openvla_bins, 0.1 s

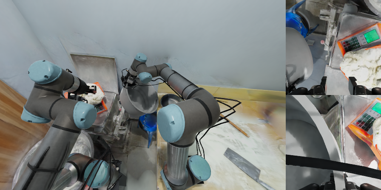R -145 -73 910, -45 54 72, -88 -41 -24, 12. L -310 -16 636, -1 18 98, -100 6 -2, 40. Camera 901, 1 -66 -75

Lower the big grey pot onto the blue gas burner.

129 139 141 128 127 129 0 128 128 128 128 128 128 115
